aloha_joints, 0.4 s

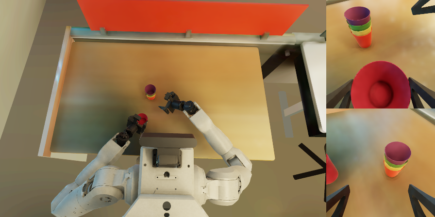R joints -9 -34 35 114 -18 -38 28, 489 5 203, 39 75 -53, 89 -46 0, 89. L joints -30 44 -15 -131 30 28 -7, 377 148 163, 71 -44 -54, -52 -85 0, 78. Camera 54 18 1423, 30 -1 -95, 1 -100 1
[-0.530, 0.764, -0.264, -2.280, 0.526, 0.490, -0.119, 0.87, -0.155, -0.596, 0.617, 1.981, -0.316, -0.658, 0.484, 0.99]

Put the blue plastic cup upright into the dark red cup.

[-0.450, 0.761, -0.224, -2.346, 0.594, 0.614, -0.122, 0.82, -0.099, -0.639, 0.632, 2.033, -0.311, -0.631, 0.487, 1.00]
